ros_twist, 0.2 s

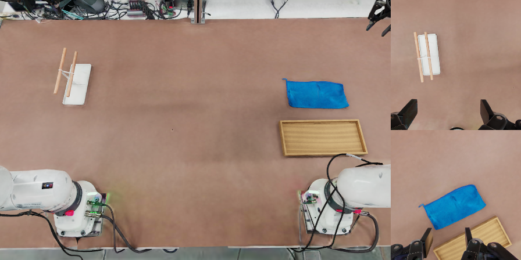R 536 -617 397, 1 1 -100, -46 -89 -1, 47. L 522 489 495, -2 1 -100, -10 -99 0, 84. Camera -65 31 1049, 33 0 -94, -1 -100 0

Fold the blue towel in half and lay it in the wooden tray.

right_twist: {linear: {x: -0.034, y: 0.012, z: -0.131}, angular: {x: -0.01, y: 0.02, z: -0.42}}
right_gripper: {position: 0.048}
left_twist: {linear: {x: 0.000, y: 0.000, z: 0.000}, angular: {x: 0.00, y: 0.00, z: 0.00}}
left_gripper: {position: 0.084}
